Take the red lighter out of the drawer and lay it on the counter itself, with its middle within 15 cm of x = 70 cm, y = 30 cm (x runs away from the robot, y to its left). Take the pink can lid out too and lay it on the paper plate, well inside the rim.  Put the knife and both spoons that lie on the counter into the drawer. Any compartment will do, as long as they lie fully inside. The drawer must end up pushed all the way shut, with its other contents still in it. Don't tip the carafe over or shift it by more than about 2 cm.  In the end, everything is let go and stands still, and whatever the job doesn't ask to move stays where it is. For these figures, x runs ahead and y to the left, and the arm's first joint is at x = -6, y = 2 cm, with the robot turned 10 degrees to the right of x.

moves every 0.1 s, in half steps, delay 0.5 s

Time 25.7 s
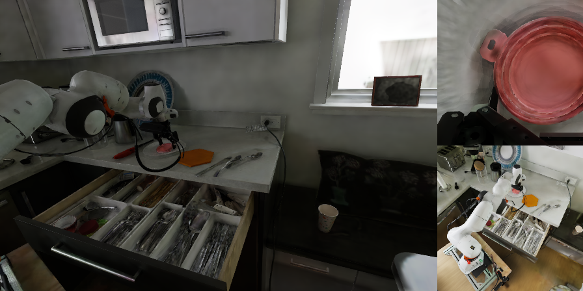C523 R429614514502598517409495542083e397531387

R496502497
R497500495
R499500496
R499500496
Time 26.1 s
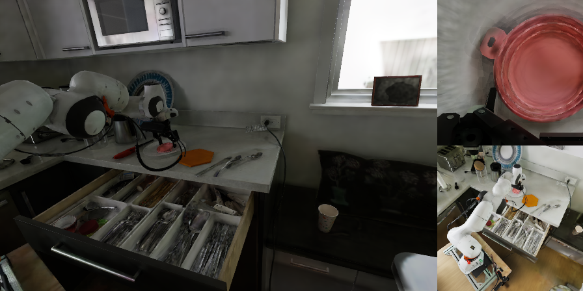C523 R429613515503598518408495539089e397531387

hold
hold
hold
hold
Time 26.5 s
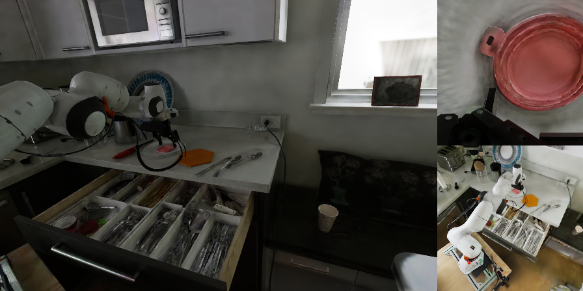C523 R428614515502598518408494539089e397531387

R505486507505500497500
R507472516509500496500
R510452522509500496500
R510436522509500496500
R507430516502500498500
R503434505
R505444497493500503500
